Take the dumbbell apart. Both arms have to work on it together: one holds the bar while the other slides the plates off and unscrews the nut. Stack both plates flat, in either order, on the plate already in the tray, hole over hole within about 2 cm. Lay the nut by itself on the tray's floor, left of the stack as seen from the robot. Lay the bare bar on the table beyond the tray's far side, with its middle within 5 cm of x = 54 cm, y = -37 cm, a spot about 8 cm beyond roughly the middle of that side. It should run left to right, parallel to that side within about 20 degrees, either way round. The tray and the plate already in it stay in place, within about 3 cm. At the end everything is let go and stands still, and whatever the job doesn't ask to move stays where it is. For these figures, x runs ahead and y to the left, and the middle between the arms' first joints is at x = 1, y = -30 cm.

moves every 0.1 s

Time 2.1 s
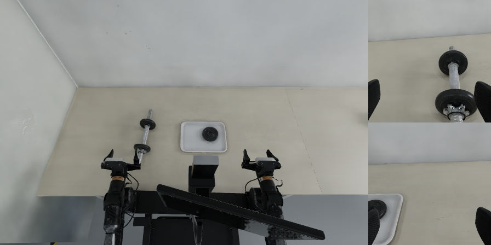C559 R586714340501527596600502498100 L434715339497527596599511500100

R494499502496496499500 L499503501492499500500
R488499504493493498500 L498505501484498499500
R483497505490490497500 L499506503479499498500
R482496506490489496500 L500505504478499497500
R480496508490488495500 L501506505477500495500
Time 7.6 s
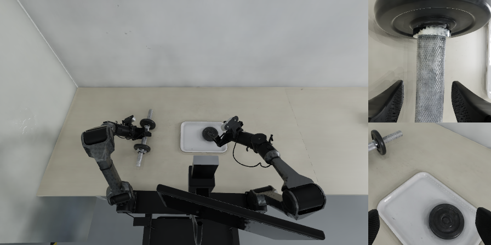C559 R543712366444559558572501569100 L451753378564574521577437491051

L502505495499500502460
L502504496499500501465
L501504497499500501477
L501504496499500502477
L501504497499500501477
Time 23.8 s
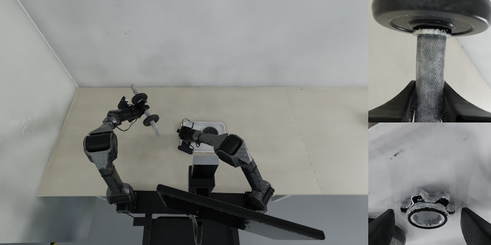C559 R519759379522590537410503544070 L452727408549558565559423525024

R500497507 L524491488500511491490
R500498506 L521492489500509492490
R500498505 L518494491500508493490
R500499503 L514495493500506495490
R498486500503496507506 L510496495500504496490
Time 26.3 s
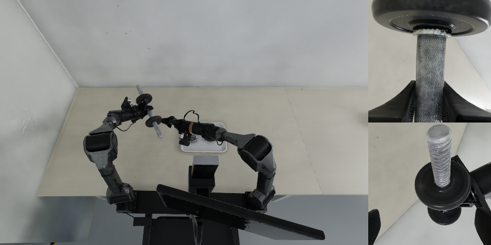C559 R483721380421545542445418482098 L458725405559554560554418520024

R487498501499494507500
R488499501499495507500
R488500501499495507500
R489501501499495506500
R490500501499495506500
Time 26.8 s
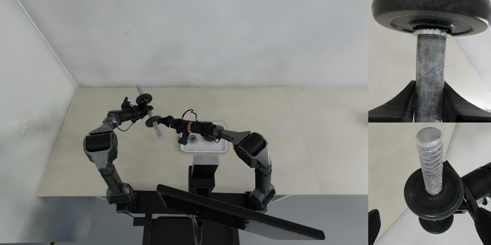C559 R479721381415538536453414479098 L458725405559554560554418520024

R490499502500496505500
R490499501499496505500
R493500500499497504500
R496499499499498503500
R498499499
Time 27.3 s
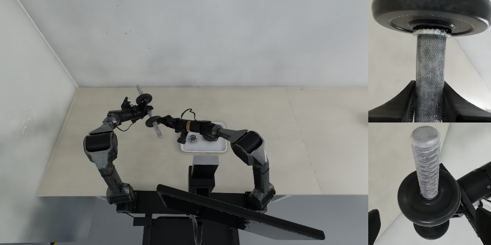C559 R476722382412535532457412478098 L458725405559554560554418520024

hold
hold
hold
hold
hold
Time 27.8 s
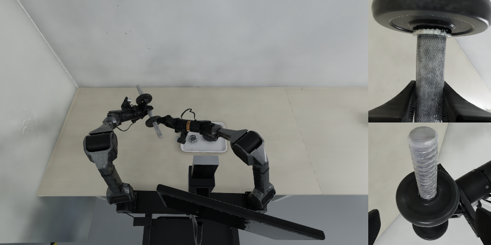C559 R476721381411534532458412478098 L458725405559554560554418520024

hold
hold
R487505504502501501500
R474510508504502502500
R467513510505502501500
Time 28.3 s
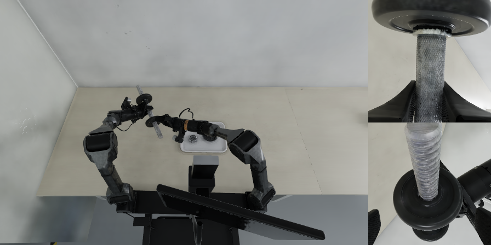C559 R472723384411531534460411477099 L458725405559554560554418520024

R465514509505501500500
R473511508
R479508507
R487505504
R493503502
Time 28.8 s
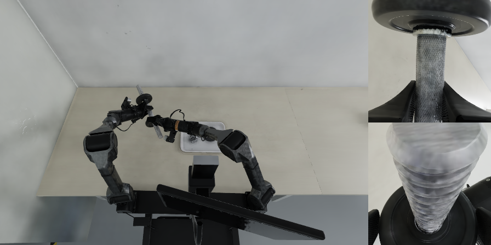C559 R462727387411530534460412473099 L458725405559554560554418520024

R496502499
R498501499
R498501499499501499477
R498501499499501499477
R499502498499501499484
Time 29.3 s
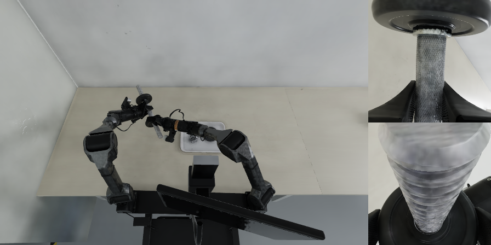C559 R462727387411530535460412474093 L458725405559554560554418520024

R499502499499501499484
R500502500500501500484
R503502492
R507502485
R512503472
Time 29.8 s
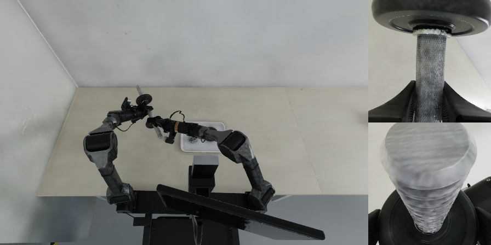C559 R462727386412530536460412475093 L458726405559554560554418520024

R515503463 L501498501
R512502471 L500498501
R512501469 L499497501
R513500465 L500497501
R512499467 L500497501
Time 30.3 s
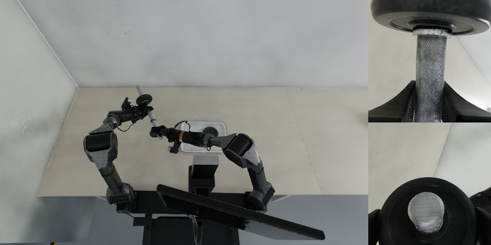C559 R469730372413532537458412476093 L458726405559554559555419519024

R512499465 L499497501
R513498461 L499497501
R511497465502498502490 L499498501
R515495477495501503490 L499498501
R519492488488504505490 L500498501
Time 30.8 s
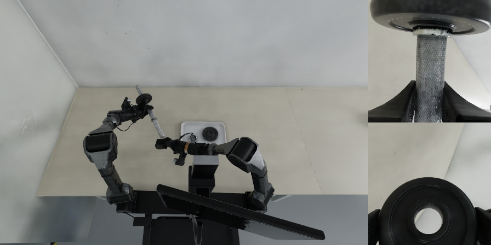C559 R477738359415540535452414483093 L458723405560552560551417521024

R522481497484508509490 L498503501
R521466506484511514490 L497509500501501505490
R521462511485512516490 L497511499500501505490
R522465512486512516490 L497511499499501505490
R524470513486513515490 L497510498499500504490
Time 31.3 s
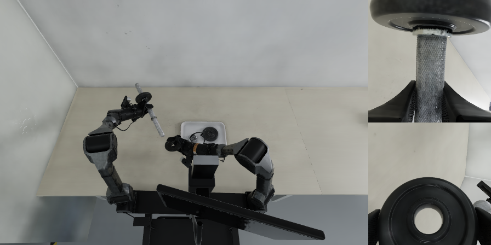C559 R490739359421547538456412518093 L458723406560552561553417519024

R525472513486513514490 L498509498
R524473514487514515490 L499507499
R524473516487514515490 L500504499
R523474517488515515490 L500502499
R523475518488516515490
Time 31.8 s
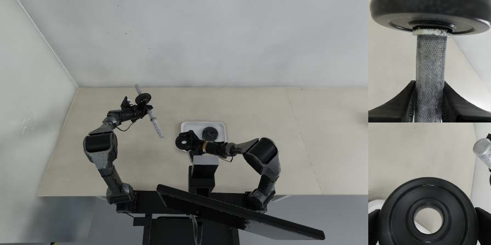C559 R503740363427552544471418550093 L457724406558554561554418520024

R523476518489516515490
R523477519490516515490
R522478520491516515490
R522479520491516515490
R521480520491516515490
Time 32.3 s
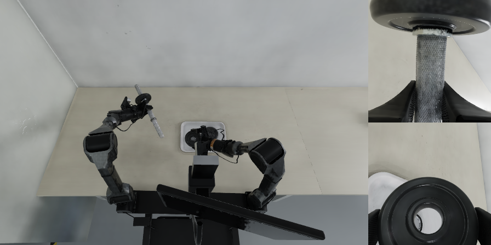C559 R515741368434556550493429570093 L457725405558554561554418520024

R521480520491516515490
R519481521492516515490
R519482521492516516490
R518483521493516516490
R518485520492516515490
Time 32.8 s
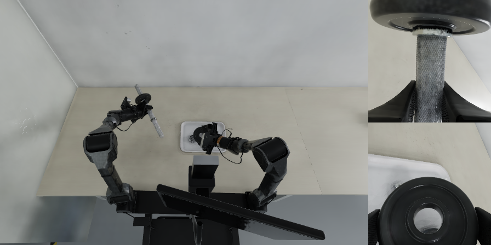C559 R526743374442560555521446581093 L457725405558554561554418520024

R516488520492516515490
R515490520492516515490
R513491520492516515490
R513492521492516515490
R510492521492516516490
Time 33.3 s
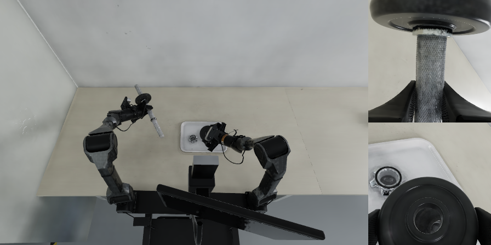C559 R536747379450565557552470580093 L457725405558554561554418520024

R509493521493516516490
R506494519492515516490
R504495518492515515490
R501497516492514515490
R498498514492513515490
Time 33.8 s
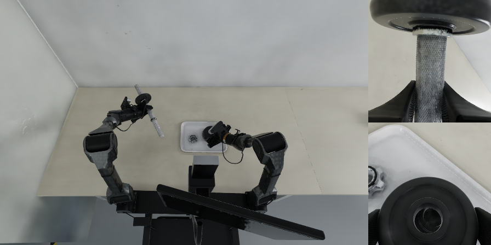C559 R541753382455570555574495567093 L457725405558554561554418520024

R496498513496509512490
R495497513501504508490
R493495512506499505490
R493492513508499505490
R494491511507499505490
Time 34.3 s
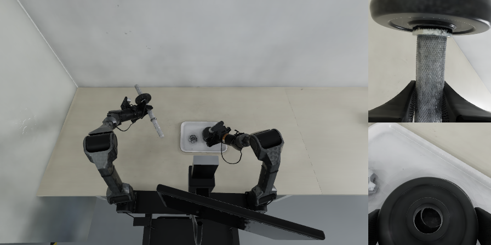C559 R540757383454570555578502562093 L457725405558554561554418520024

R495494509505499504490
R496497508504499503490
R496500507504499503490
R496501506504499503490
R497500505503500503490
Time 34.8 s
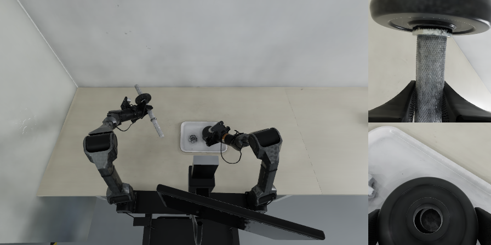C559 R540757384453567557578501563093 L457725405558554561554418520024

R498500504
R499500503
R499501502
R499500502
R499501502
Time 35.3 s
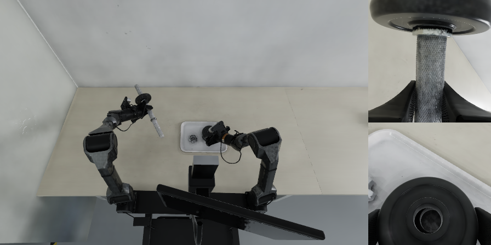C559 R539757385452566558578501563093 L457725405558554561554418520024

hold
hold
hold
R500501500500500500514
R500501500500500500507
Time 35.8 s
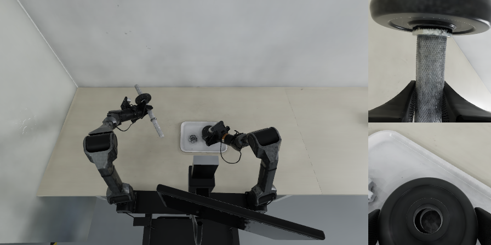C559 R539757385452566558578502563094 L457725405558554561554418520024

R500501500500500500506
hold
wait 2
R504487496502500500500 L504500498500502499490
R506474493504501500500 L507501496500503499490
R506468492510496497500 L511502493500505499490
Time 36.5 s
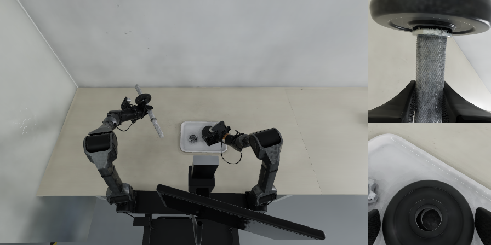C559 R540754384452564559578501563098 L458725405559554560554418520024

R504465493515491494500 L515502491500507499490
R500467496518487491500 L519502489500509499490
R496467498519484491500 L522502488501510499490
R491468499520483491500 L524502487501511499490
R488470500520483491500 L524503486501511499490
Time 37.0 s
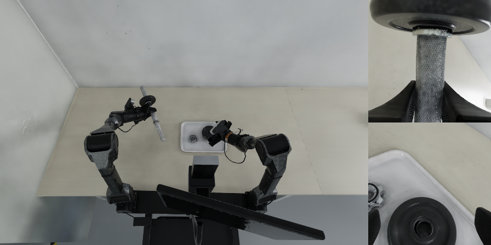C559 R539743384448557564566480572098 L463725402564553555555418515024

R485471501521483491500 L524503486500511499490
R482472502521483491500 L524503486500511498490
R478471504521482491500 L524504485500512498490
R475471505522482491500 L525504484500512498490
R473471506522482491500 L525506484499512498490
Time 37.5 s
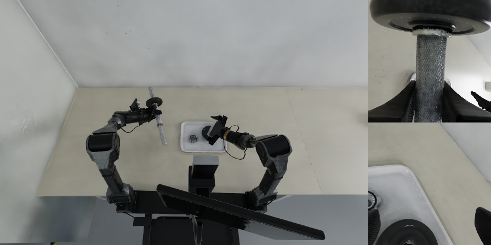C559 R533736386440548564546455576098 L471725398571552548556418507024

R472472506522482491500 L525507484499511498490
R471475506522483492500 L524508484499511498490
R470478506521483492500 L523508485498511498490
R470482506521483492500 L521508485498510497490
R469483507521483492500 L520508486498509497490
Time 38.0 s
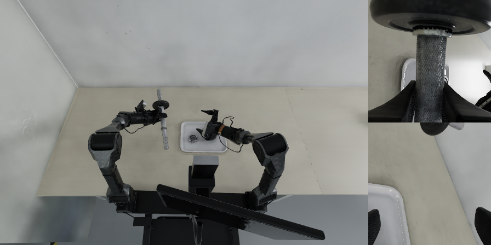C559 R523729391431538562523431568098 L478726393576552539556417501024

R468484507521484492500 L518507488498508497490
R468485508521484492500 L516506488498508497490
R468486508522485493500 L513506490498506497490
R468487507522485493500 L509505493498505498490
R468487507522485493500 L507505494498503498490
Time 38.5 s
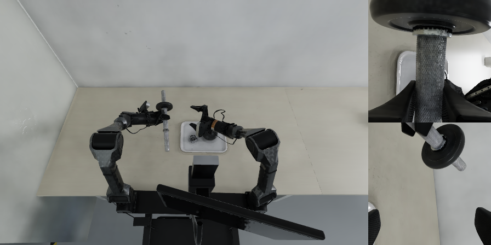C559 R512726395424531557505415552098 L481727391578552535556417498024

R468487508523485493500 L506504495498503497490
R468489507523486494500 L506504496498503497490
R469490506523487494500 L506504496498503497490
R478492503516491496500 L505503496499502498490
R481492502515491496500 L504501498
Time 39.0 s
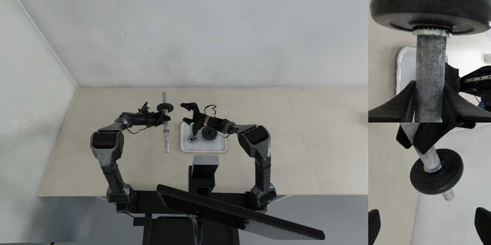C559 R500725400417523551489404526099 L482728390579552533555417497024

R482492502515492497500 L502499499
R482492502515492497500
R486493500511494498500
R488493499510494498500
R488493499510494498500
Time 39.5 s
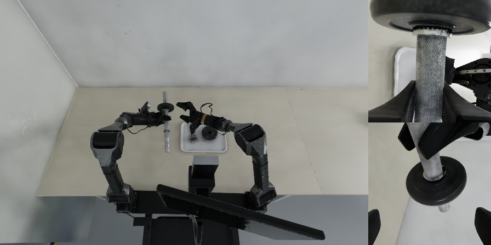C559 R496725403414519548484402511099 L483728390580551533555416497024

R488493499511494498500
R488493499510495498500
R488493499510495499500
R490493498509495499500
R493493497507496499500
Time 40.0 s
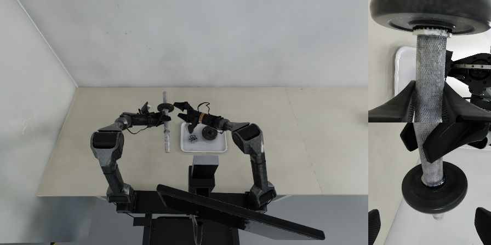C559 R492725404413517546482402500099 L483728390580551533554416497024

R495493496505497500500
R495493496503497500500
R496493496503498501500
R496493496502498501500
R497494496
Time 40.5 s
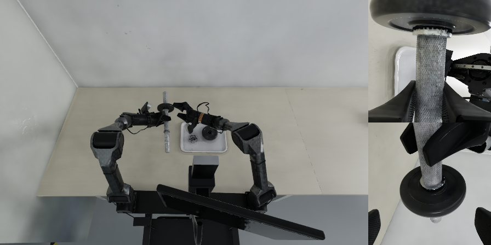C559 R492725404412516545481402498099 L483728390580551533554416497024

R499495498
R499496499
R500496499
R500496499
R500497499
R500497500
hold
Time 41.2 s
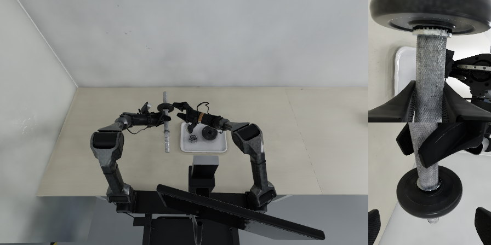C559 R491724404411515544482402497099 L483728390580551533554416497024

hold
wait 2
R486502503503498500500
R472504505505496500500
R464506508506496500500
R465512510504497498500
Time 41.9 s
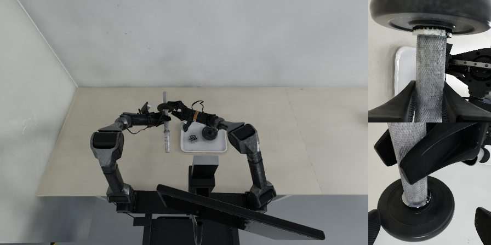C559 R483722405409511541484402490099 L482728390580551533554416497024

R474514512
R479511511
R488509509
R495508508
R500508508
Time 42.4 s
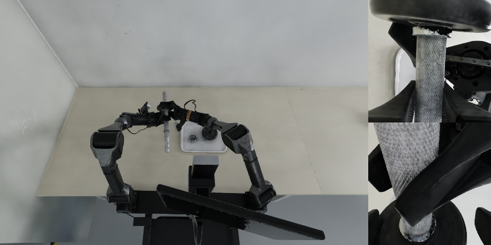C559 R474724406408511538483402488099 L482728390580551533555416497024

R502508507
R502507507499502499477
R503508507499502499477
R503506506499502499488
R503505506
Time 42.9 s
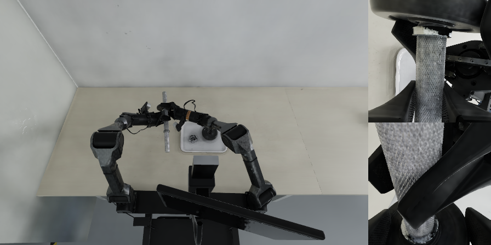C559 R474725406408511538483402488077 L482728390579551533555416497024

R503505505 L502499499
R503505505 L502499499
R503504506 L502500492
R503503508 L503501485
R503502512 L503504470499501506490
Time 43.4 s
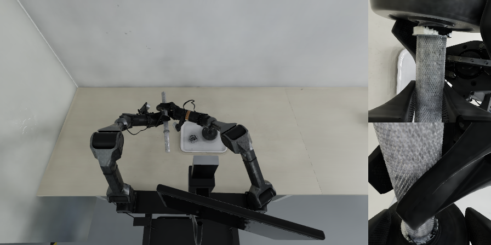C559 R473725406408511537483402488077 L481728390578552536556417499024

R504500517 L504506457499501514490
R508500519500503499500 L507505461499503512490
R512501523500505499500 L510507455498506513490
R500500500500500500500 L500500500500500500490
R500500500500500500500 L500500500500500500490
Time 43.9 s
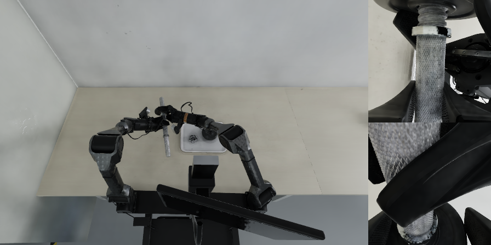C559 R470731403407515533482402492076 L480734385572559536561421507024

R504491504502502501500 L503490500503502501490
R503484502503501502500 L500485503505501502490
R502488500 L500490504504502502490
R502494499 L499495503503502502490
R502496498 L499497503503502502490
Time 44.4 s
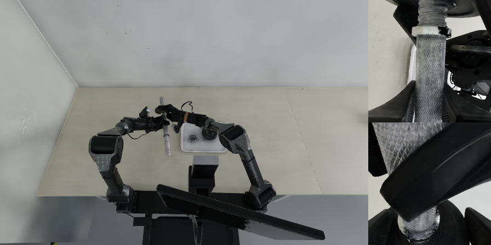C559 R471729404407513535482402491076 L481732385572559536561421506024

R501496498 L499497503503501502490
R501496498 L499497502503501502490
R501496499 L499497503503501502490
R501497499 L499497503502501502490
R500497499 L499497503
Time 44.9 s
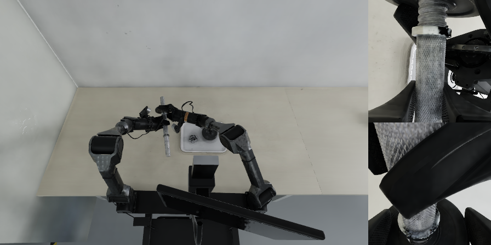C559 R471728405407513535482402490076 L481731385572559536562422504024

R499498498 L498498502
R499500498 L498499502
R499501498
R499501498
R499501498
R499501498
hold
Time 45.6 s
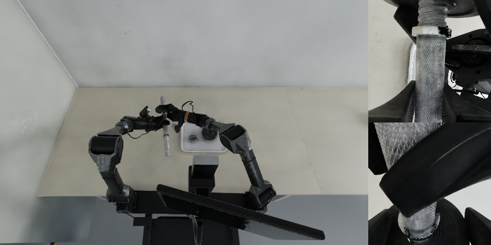C559 R471728405407513535483402490076 L481731385572559536562422503024

hold
hold
hold
R506500497500500500516
R512499495500500500516
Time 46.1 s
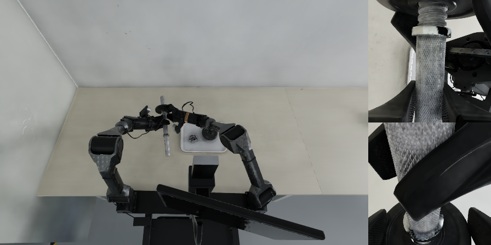C559 R472729403407514535482402491087 L481731386572559536562422503024

R520496493500500501514
R523490494501500502507
R522488495 L500502499
R516489497 L500502499
R512491500500501501500
